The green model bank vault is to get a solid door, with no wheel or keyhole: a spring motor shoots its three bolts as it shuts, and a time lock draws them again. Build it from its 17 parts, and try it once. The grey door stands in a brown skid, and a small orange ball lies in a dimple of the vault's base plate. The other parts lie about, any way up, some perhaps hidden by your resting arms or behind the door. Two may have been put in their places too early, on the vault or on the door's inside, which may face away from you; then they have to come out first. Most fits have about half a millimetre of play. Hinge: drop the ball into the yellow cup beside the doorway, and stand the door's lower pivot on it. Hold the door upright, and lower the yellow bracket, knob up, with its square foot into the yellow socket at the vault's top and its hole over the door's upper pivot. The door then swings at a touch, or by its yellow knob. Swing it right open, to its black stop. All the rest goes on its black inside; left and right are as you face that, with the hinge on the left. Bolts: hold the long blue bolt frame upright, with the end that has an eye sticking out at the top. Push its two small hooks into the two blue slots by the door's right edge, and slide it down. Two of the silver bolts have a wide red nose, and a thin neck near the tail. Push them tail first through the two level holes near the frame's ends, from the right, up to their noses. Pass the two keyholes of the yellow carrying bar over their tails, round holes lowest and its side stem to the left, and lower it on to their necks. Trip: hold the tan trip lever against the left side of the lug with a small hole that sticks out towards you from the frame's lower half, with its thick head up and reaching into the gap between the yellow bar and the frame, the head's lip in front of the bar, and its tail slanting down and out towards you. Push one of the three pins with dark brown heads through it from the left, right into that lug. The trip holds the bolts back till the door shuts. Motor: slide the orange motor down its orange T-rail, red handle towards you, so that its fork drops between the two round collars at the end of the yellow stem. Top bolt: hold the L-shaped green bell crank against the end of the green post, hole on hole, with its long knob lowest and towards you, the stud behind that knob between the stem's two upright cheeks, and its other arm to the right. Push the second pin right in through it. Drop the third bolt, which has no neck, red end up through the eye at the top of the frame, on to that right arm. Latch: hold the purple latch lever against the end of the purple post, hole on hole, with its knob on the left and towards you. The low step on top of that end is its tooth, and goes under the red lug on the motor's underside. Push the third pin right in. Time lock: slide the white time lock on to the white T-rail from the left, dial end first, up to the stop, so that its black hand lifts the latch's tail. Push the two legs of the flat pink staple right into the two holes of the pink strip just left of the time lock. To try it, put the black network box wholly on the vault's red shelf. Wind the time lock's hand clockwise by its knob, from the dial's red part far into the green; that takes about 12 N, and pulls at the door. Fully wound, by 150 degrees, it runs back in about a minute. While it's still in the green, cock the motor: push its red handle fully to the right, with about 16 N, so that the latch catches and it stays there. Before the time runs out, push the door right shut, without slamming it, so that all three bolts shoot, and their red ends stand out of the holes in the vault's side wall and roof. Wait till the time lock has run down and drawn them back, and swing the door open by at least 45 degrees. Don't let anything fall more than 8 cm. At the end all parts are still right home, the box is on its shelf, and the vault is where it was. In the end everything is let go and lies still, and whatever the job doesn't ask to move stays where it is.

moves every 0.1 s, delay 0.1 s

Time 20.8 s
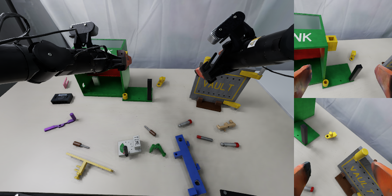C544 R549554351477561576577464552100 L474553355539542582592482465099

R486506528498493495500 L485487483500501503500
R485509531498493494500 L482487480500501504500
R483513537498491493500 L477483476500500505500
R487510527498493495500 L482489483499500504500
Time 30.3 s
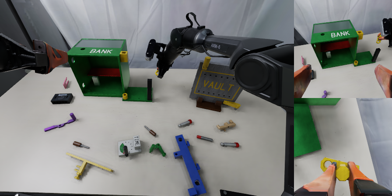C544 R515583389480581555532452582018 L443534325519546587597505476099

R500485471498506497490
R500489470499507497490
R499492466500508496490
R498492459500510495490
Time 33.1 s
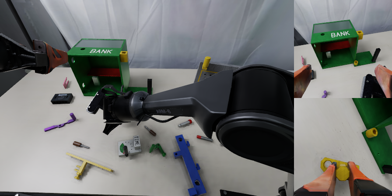C544 R474606339485579559553456573018 L443534325519546587597505476099

R494510500
R496509501
R498508502
R499507501
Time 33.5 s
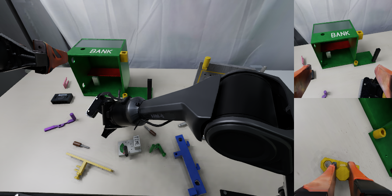C544 R472610339484579559553457573018 L443534325519546587597505476099

R500507501
R500508501
R501510501
R502509500
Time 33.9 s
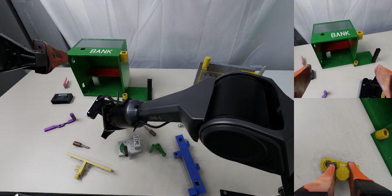C544 R471612339483579559554457572018 L443534325519546587597505476099

R502506500
R503504500
R503504500
R503504499
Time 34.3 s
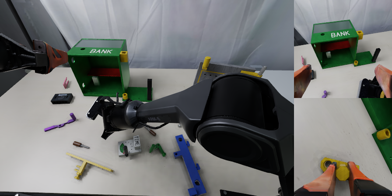C544 R471613339483578560554457572018 L443534325519546587597505476099

R503504499
R503504500
R503504500
R503504499
R503504499
R503504500
R503504499
R503504499
R503504500
R503504500500500498518 L494502513503499505460
R503504500500500498518 L487505527505497510460
R503504500500500498514 L484505533506497513471
R503504500 L484509537506498516490
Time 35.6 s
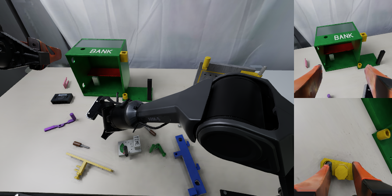C544 R471613339483578560554457572034 L440535331514543589597512479059

R503504500 L485511539507499517500
R503504500 L488510535506500516500
R506491490 L490512535506502517500
R508478481 L492516536505504518500
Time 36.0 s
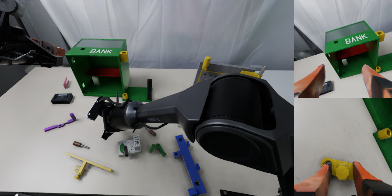C544 R472614339483579559553457573034 L436540343506540592593530481057

R508475481 L494513530504504515500
R513469484501501503540 L497516526503506514500
R521467488501502506540 L498519524502507513500
R528464490501503507540 L499522525502508514500
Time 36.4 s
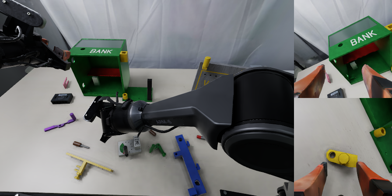C544 R474606333482578560553457573057 L434544352504537593587544478057

R520472495501503506532 L499516517501505510500
R519472496501503508520 L503517515501507508500
R523470496501503509507 L505519516501509508500
R527465495502503511500 L507524518501512510500
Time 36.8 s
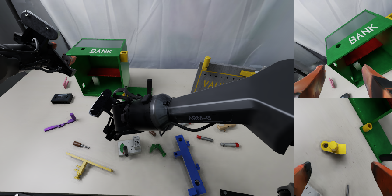C544 R482596330478576561558460571099 L435551359508536593578555472057

R520473498502503508500 L506519513500509506500
R520472497502502508500 L508521510499510505500
R523470496501502509500 L509525509499510505500
R528465495501503511500 L510531509498512506500
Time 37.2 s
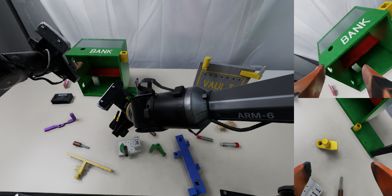C544 R488586328472572563562464569099 L437558363516537592570561463057

R521473497501503508500 L507524506498509505500
R521474496501503508500 L508524503498510504500
R523471494501502509500 L510527502498511503500
R528467493501502510500 L512533501497513503500
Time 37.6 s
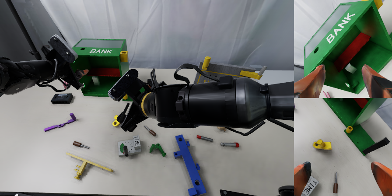C544 R495576326467568565568469567099 L440567365525540588562564454057

R521474495501502508500 L509525500497510503500
R520475495501502508500 L510524497497511502500
R522472494501502509500 L511526495497512501500
R527467493501502510500 L513532494496513500500
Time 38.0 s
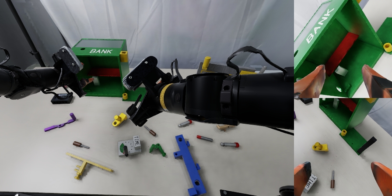C544 R502567324462564567572475565099 L444575364536543583553563444057

R520475495501502507500 L510525495496510500500
R520475494501501507500 L510523492496510500500
R523473494501502508500 L511524489496511499500
R529467493501503509500 L513529486495513498500
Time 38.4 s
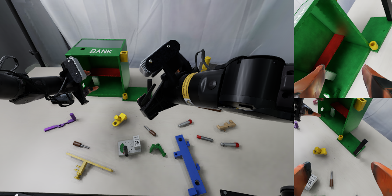C544 R507558323457559568574480564099 L447583362545546577547561436057

R522476494501502507500 L510522489496509498500
R523476494501502507500 L510521487496510498500
R524473494501502508500 L510521485495510497500
R528468493501503509500 L512525481494512496500
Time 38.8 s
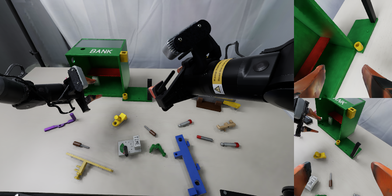C544 R514549321453554570577486562099 L451590358555548568540556428057

R521476494501502507500 L509519485495509497500
R521473494501502508500 L509517483495509496500
R523467493502502509500 L510517481495510495500
R526461492502502510500 L512520477494512494500
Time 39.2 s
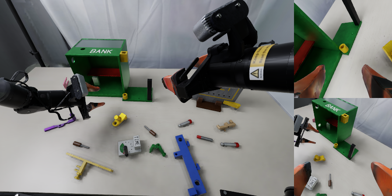C544 R522541319451549572580492560099 L455596353565549559534550420057

R518470493502501508500 L509515482495509495500
R509483495501500504500 L509514480495509494500
R503492498 L509513478494510493500
R502495499 L509513476494510493500
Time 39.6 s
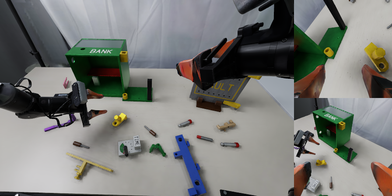C544 R527534317448546573580497559099 L458601346575547546527542413057

R501494500 L507510481495507495500
R501494500 L505507484496506496500
R501494500 L504506485496505496500
R501495500 L504505486496505495500
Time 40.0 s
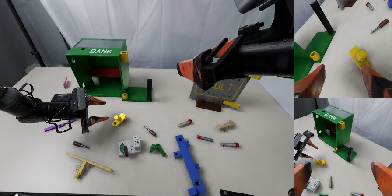C544 R527534317448546573580497559099 L461604340581545538522536409057

R501495500 L504505487496504496500
R501494500 L503504489497504496500
R501495500 L503504489497503497500
R501495500 L503504489497503496500
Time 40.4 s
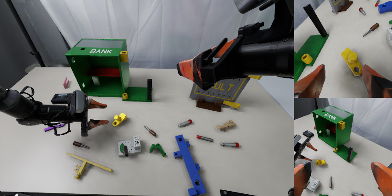C544 R527534317448546573580497559099 L462604337585542533520532407057

R501495500 L503504489497503497500
R501495500 L502504492498502498500
R501495500 L501503495
R501495500 L500502497
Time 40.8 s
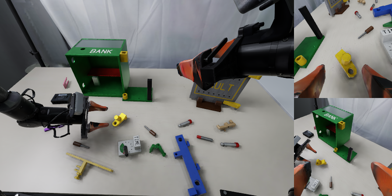C544 R527534317448546573580497559099 L463605335586541530518529406057

R501495500 L500502498
R501495500 L500502498
R501495500 L500502498
R501495500 L500502498
R501495500 L500502498
R501495500 L500501498
R501495500
R501495500
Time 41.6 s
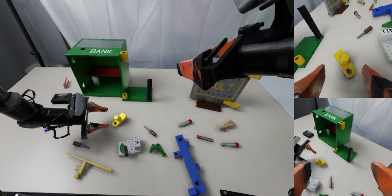C544 R527534317448546573580497559099 L463605334586541529518529406057

R501495500
R501495500
R501495500 L508504502500501499479
R501495500 L517507504501501499479
R501495500 L515506505501501499490
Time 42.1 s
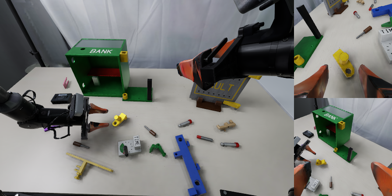C544 R527534317448546573580497559099 L464607334587540528518528406037

R501495500 L515505508
R501495500 L515504510
R501495500 L515504510502499499500
R501495500 L510503508
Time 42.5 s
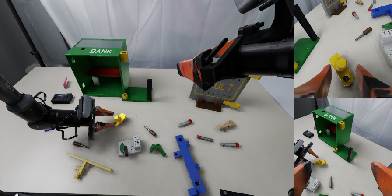C544 R527534317448546573580497559099 L469609335588539528517528406036

R501495500 L508503508
R501495500 L508501508
R501495500 L509501508
R501495500 L509501507
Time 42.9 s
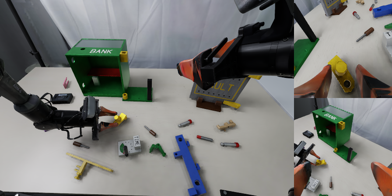C544 R527534317448545573581497559099 L472610336588539528517529406036

R501495500 L509502507
R501495500 L509503507502500500500
R501496500 L506502507
R501496500 L503500506
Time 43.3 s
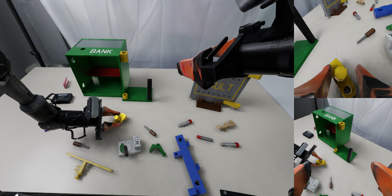C544 R527533317448545573581497559099 L474611336588539528517529406036

R501497499 L502499505
R501496499 L502499505
R501496500 L501499505
R501497499 L501499504
R501496499 L501499504
R501496500 L501498504
R501497500 L501498504
R501496500 L501499505
R501496499 L501499504
R501496499 L501498504
R501496499 L501498504
R501496499 L502498505
R501496500 L502498506
R501497500 L502498506
R500498500 L502498506
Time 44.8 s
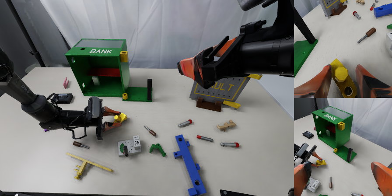C544 R527533317448545573581497559099 L474611337588539528517530406036

L502498505
L502499505
L501499504
L500499503
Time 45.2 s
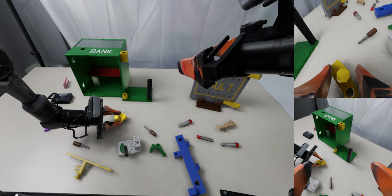C544 R527533317448545573581497559099 L474611338588538528517531406036

L500500503
L500500503
L500500503
L500499503
L500500503
L500500502
L500500502
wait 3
L500500502500499500464
L500500502500499500464
L500500501500500500480
L501500500500500500483
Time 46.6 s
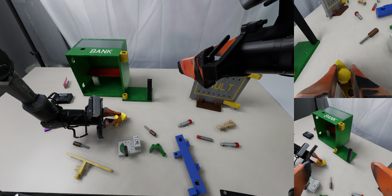C544 R527533317448545573581497559099 L474611338588538529517531406018

L501500500500500500483
L500500500500500500483
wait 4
R506505513499505500500 L499487504501499501490
R511510527497510499500 L498474507502497502490
R512512530496512499500 L498470508502497502490
R514516534495513499500 L495474514504494505490
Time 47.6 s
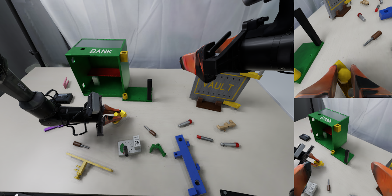C544 R530533322453545576585498553099 L474605340587538532520532408018

R517519537495514499500 L492481520506491507490
R517518535495513499500 L491485523507490508490
R519519535495513499500 L488482527507488508490
R521520535495514499500 L486478528508486508490
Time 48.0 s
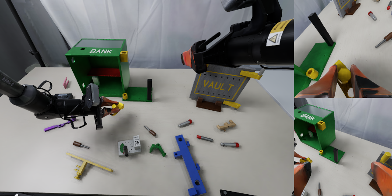C544 R535538333465549580591499540099 L471600346580543542525539412018

R521520533495513499500 L487478527507486507490
R523520532495513499500 L485475526507486506490
R525521532495513499500 L484472526508485506490
R524521530495513499500 L484472524507486505490
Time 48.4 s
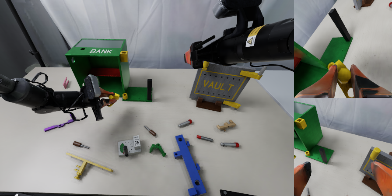C544 R541544342476553581596500529099 L468595353571545555533547418018

R526523529495513499500 L483469523507485504490
R528524529495513499500 L481466521507484504490
R527523526496512499500 L482466519506484503490
R528524525495512500500 L480463517506484502490
